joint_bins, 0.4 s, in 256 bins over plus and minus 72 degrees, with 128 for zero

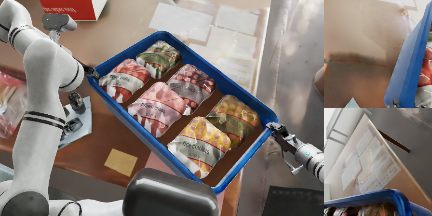R joints 7 88 -68 -114 -109 -79 231, 403 -257 205, 65 41 -64, -33 -60 -73, 23. L joints -94 -78 120 -60 84 94 -112, 434 325 194, 28 -36 -89, -14 -93 33, 20. Camera 1 -2 952, 45 9 -89, 27 -96 3

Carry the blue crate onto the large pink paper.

136 124 128 145 137 127 113 0 118 125 132 91 131 130 145 0
